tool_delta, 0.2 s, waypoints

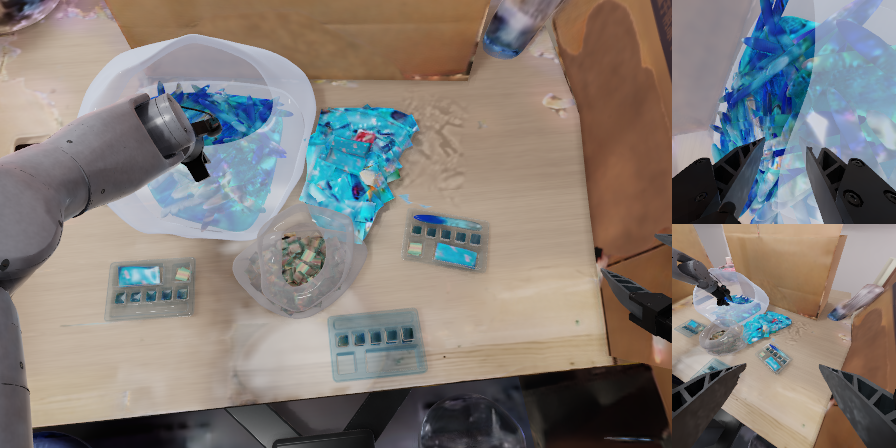R 345 518 193, -39 59 71, 87 -2 49, 82. L -272 785 515, -5 87 49, 45 45 -77, 39. Camera 848, 0 91 41, 100 0 0

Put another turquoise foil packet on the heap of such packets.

L495498480499499495501
